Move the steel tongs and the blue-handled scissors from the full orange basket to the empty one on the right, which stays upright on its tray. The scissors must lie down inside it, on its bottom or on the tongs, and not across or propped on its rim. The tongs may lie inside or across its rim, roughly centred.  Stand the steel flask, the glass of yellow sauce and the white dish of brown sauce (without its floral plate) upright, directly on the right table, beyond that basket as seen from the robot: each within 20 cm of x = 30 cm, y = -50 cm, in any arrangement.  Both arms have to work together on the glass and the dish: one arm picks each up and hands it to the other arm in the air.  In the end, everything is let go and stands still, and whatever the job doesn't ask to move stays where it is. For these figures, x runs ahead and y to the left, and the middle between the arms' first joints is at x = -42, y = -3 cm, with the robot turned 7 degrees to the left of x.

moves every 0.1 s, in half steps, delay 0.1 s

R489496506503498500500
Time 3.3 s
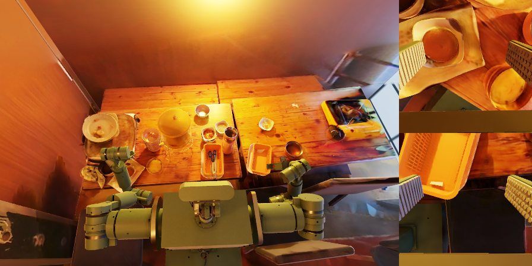C561 R615804364497594534600501504086e624793314 L395807369497596526573484567086e414788317

R478490512507496501500
R451478526513492504500
R428470537519490504500e505490515
R418466541521488503500e508490515
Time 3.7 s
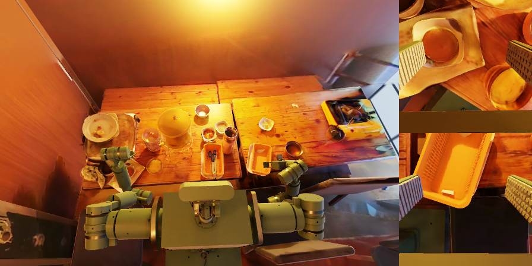C561 R607801368494591541600503508086e622792316 L395807369497596526573484567086e414788317

R420466543521486503500
R414464546521486503500
R413462544521488503500
R414462543523488505500
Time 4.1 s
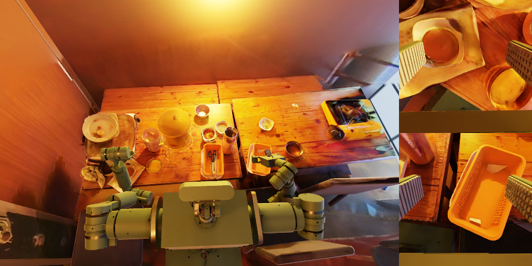C561 R589793378487583554598503519086e621791319 L395807369497596526573484567086e414788317

R414464543523486505500
R414466543521486503500
R414464543523486502500
R419466540521488503500
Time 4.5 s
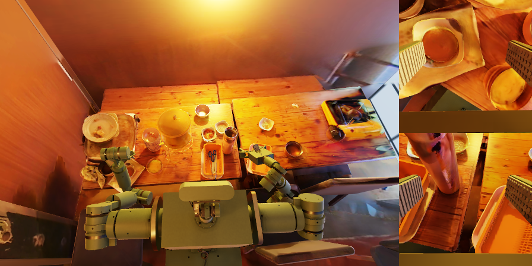C561 R569784388478572566596502529086e618790321 L395807369497596526573484567086e414788317

R424470538519488504500
R447478528514492502500
R468486517510496501500
R485496508
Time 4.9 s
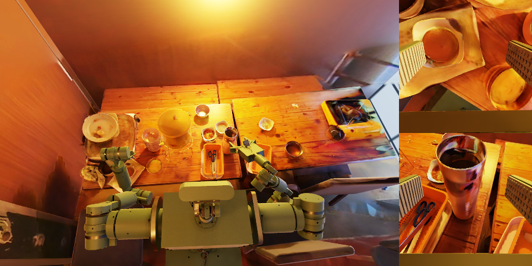C561 R556778395472562573593500536086e616789322 L395807369497596526573484567086e414788317

hold
hold
hold
R497506506
R496510513
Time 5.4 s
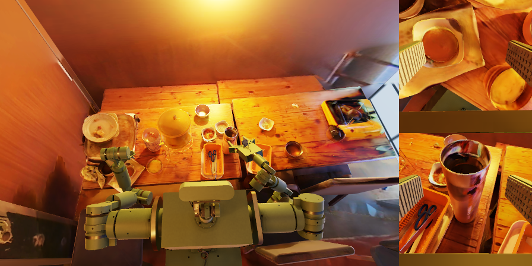C561 R554778395471561574593500537086e616789321 L395807369497596526573484567086e414788317

R493522526
R489532536
R489536539
R487534537
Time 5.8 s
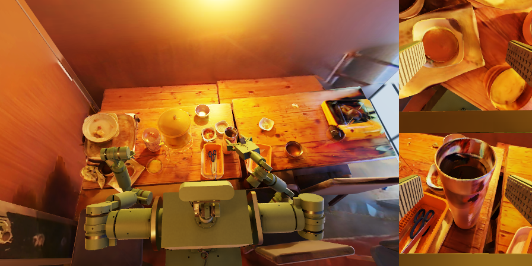C561 R552783401471561574593500537086e618790320 L395807369497596526573484567086e414788317

R489534536
R489532536
R489528533
R488526530
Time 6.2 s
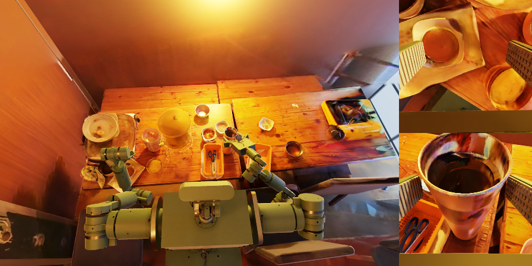C561 R549790409471561574593500536086e620790319 L395807369497596526573484567086e414788317

R494520521
R496512513
R499504504
hold
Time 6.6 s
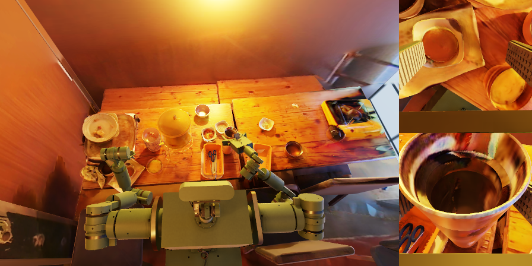C561 R548793413471561574593500536086e620790319 L395807369497596526573484567086e414788317

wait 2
R500500500499500499492
R500500500499500499492
R499500501500500500484
R500500500500500500484
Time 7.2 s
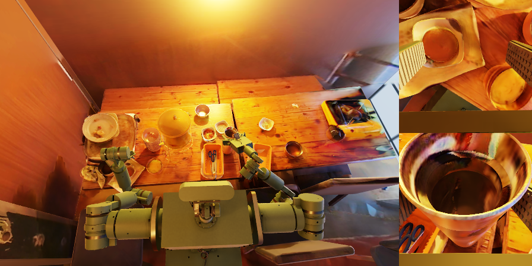C561 R548793413472562573593500536077e619790320 L395807369497596526573484567086e414788317

R500500500500498500484
R500500500500498500492
R500500500500500500492
R500490500500500500492
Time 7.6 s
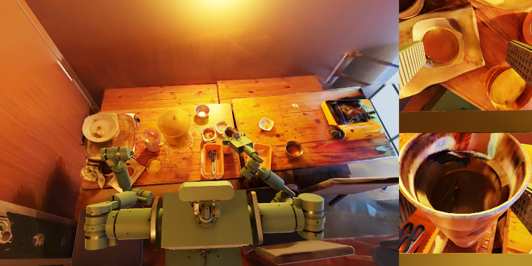C561 R548793413471562573593500537076e619790320 L395807369497596526573484567086e414788317

R500480500
R499460501
R499446501
R499452501
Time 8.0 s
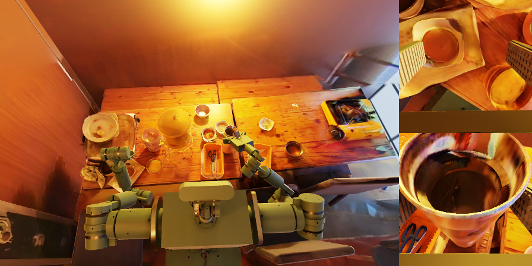C561 R548788413471562573593500537076e618788323 L395807369497596526573484567086e414788317

R499468501
R499484501
R499494501
hold
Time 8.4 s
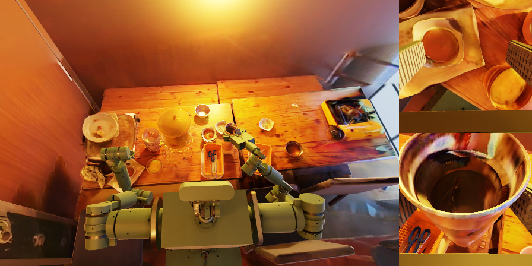C561 R548782413471562573593500537076e616786327 L395807369497596526573484567086e414788317

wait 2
R512492508
R525486515
R549472532500502500490
R571462547
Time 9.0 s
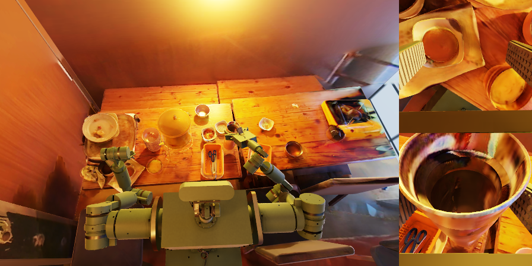C561 R552780416471562573593500537076e618784329 L395807369497596526573484567086e414788317

R586462558501508501490e559466530
R593468561501512501490e565464527
R602480564501514499490
R603488565501516499490
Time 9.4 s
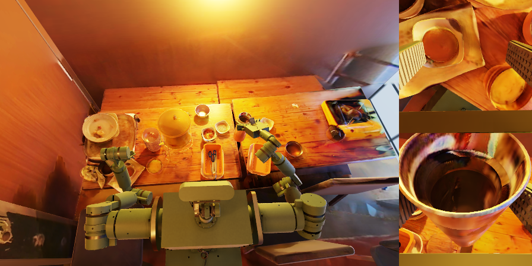C561 R570773428475562575595500531076e628778334 L395807369497596526573484567086e414788317

R603494565500520500490
R604498567500522500490e550472508
R606500568500520500490e553468508
R610500569500520500490
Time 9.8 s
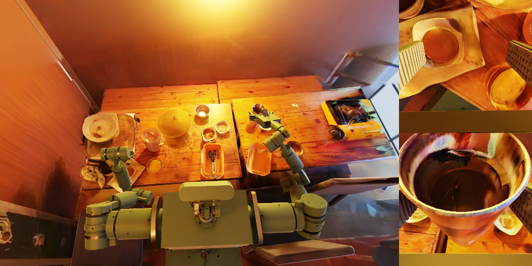C561 R592772442486562578598500517076e637773336 L395807369497596526573484567086e414788317

R607498567500522500490
R606498565500522500490
R604498567500520500490
R606498568500520500490e522462518
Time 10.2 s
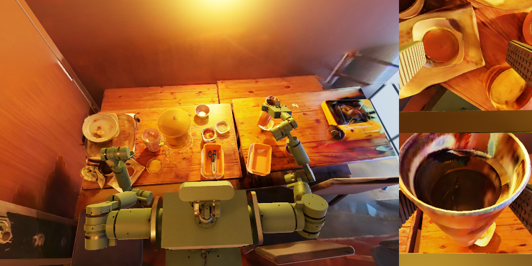C561 R615772457498562579600500502076e642768338 L395807369497596526573484567086e414788317

R599502564500520500490e519464518
R596508559500518500490
R581520551500514500490
R571528544500510500490
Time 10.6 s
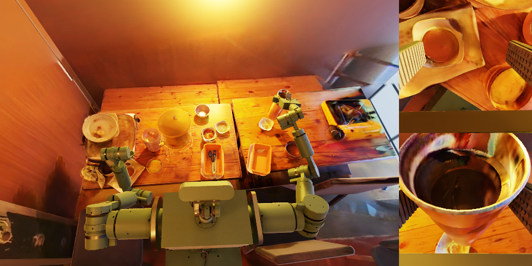C561 R636774471509562578599500488076e645762341 L395807369497596526573484567086e414788317

R557540536500506500490
R546550529
R539556523
R535558518
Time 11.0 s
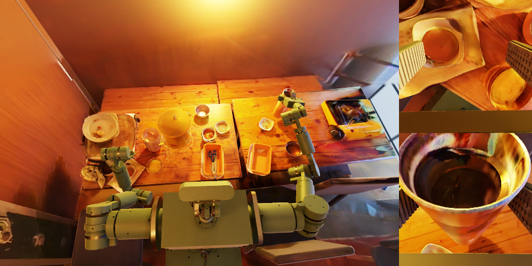C561 R647783478512561578599500485076e645761342 L395807369497596526573484567086e414788317

R523548513
R513538507e510496495
R506524503e513494495
R506514500
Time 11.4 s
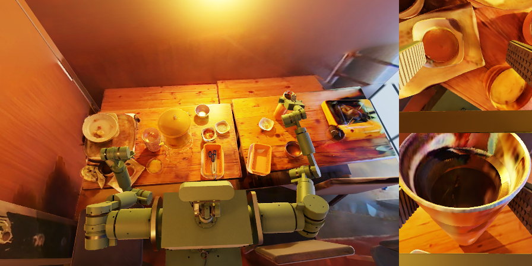C561 R651792481512561578599501485076e646761341 L395807369497596526573484567086e414788317

R500506500500502500514
R500502500500502500511
R500500500500500500510
R500500500500500500506
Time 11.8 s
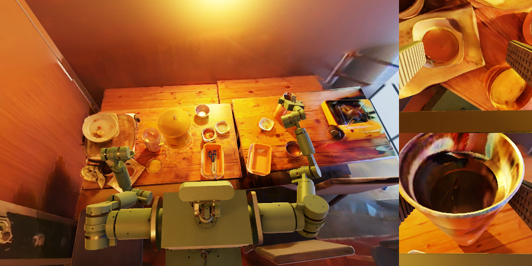C561 R652793481513561578599500484081e646761341 L395807369497596526573484567086e414788317

hold
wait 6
R500494492
R497488483
R494476468
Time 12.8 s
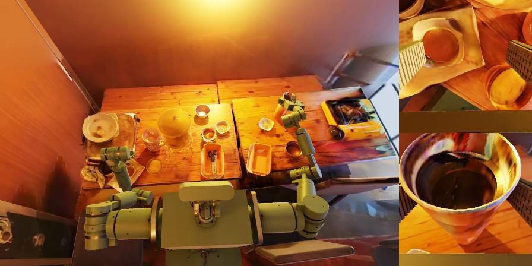C561 R651792480513561578599500484083e647762340 L395807369497596526573484567086e414788317

R493466455
R489462447
R484462444
R464476439496498499500e519502482
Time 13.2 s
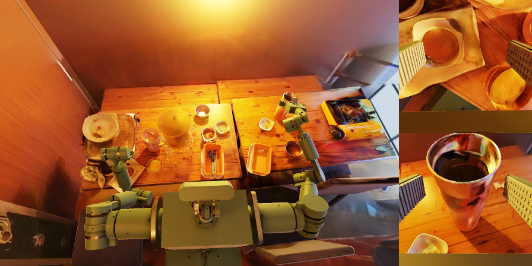C561 R649785470513561578599500484083e651764335 L395807369497596526573484567086e414788317

R446488434490498499500e510504490
R426500429487496499500
R409510427487496499500
R402516426487496499500
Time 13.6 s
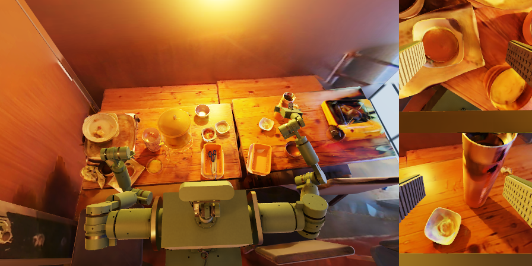C561 R636783455512567573599498485083e652765334 L395807369497596526573484567086e414788317

R401518425486494498500
R401516425484494499500
R399516426486496501500
R398516425486496501500e436520519
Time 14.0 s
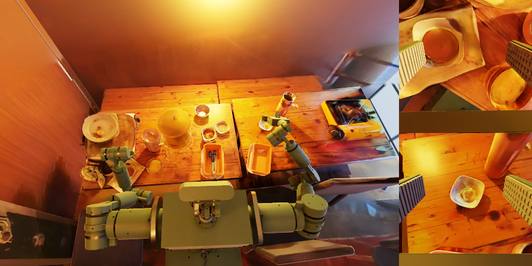C561 R615787438511575565599496488083e644768337 L395807369497596526573484567086e414788317

R399516423484494499500e427518520
R398516425484494499492
R398516425487494499492
R398514425487494499492
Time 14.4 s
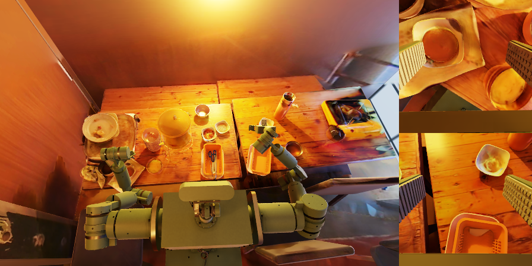C561 R594791421509582556600494492079e630770341 L395807369497596526573484567086e414788317

R398516425484494499484
R398516425484494499484
R399516423484496499486e404508498
R399516423484496499500e401508490
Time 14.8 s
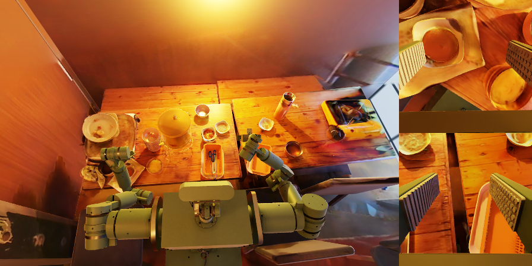C561 R573795405508588547600493496055e613771342 L395807369497596526573484567086e414788317

R395516422486494501500
R398516422486494501500
R401518422484494499500
R401516422484496499500
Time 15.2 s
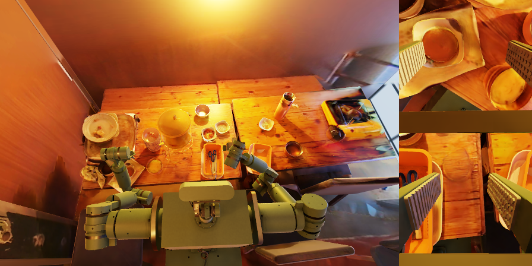C561 R551798388507593537600492500053e593772339 L395807369497596526573484567086e414788317

R401516422484496499500
R405516426484494499500
R408514429486496498500
R434510447490498499500
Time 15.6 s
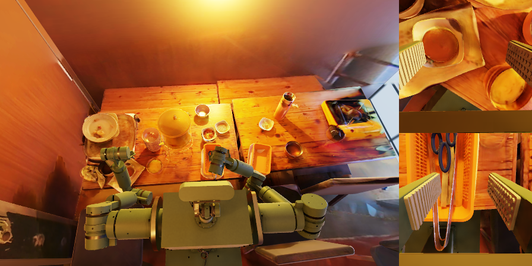C561 R531802372507596526600491504053e577769334 L395807369497596526573484567086e414788317

R459506468494496500500
R482504487
R496502496
hold
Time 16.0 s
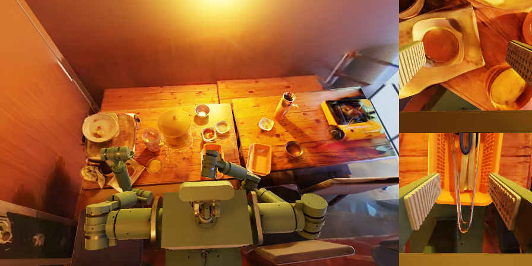C561 R523803366507597523599491506053e570768331 L395807369497596526573484567086e414788317

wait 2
R501506501
R501514501
R504530504501500496500
R505542507501500493500
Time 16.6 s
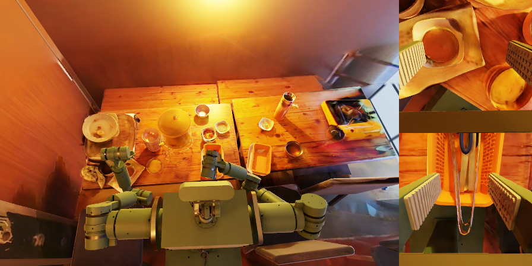C561 R523805366508597523599491506053e571769331 L395807369497596526573484567086e414788317

R506548508501500493500e522508509
R507548507e526508510
R510542510
R506540508
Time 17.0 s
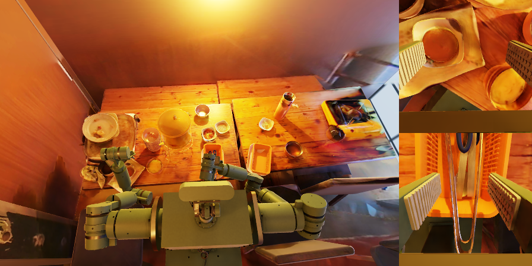C561 R524815368511596524599487506053e575771331 L395807369497596526573484567086e414788317

R506536508
R506534508
R505524507
R503514503
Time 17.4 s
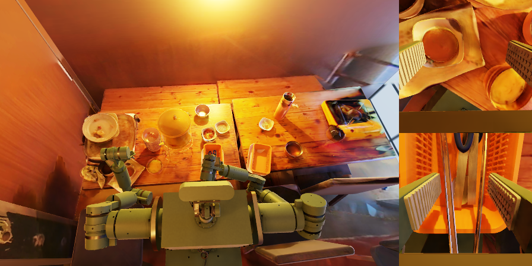C561 R525822370511596524599487506053e578774331 L395807369497596526573484567086e414788317

R501506501
Re503494508
Re503494508
hold
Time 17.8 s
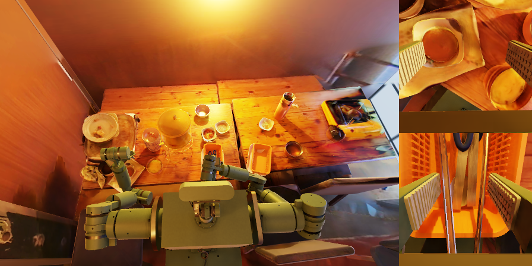C561 R526824370511597524599487506053e579774331 L395807369497596526573484567086e414788317

hold
hold
R500500500500500497495
R500500500500500497495
R500500500500500500495
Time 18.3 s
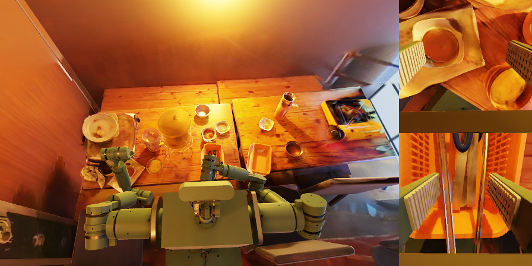C561 R526824370512596524599486506051e579773331 L395807369497596526573484567086e414788317

R500500500500500500489
R500500500500500500489
R500500500500500500489
R500500500500500500489
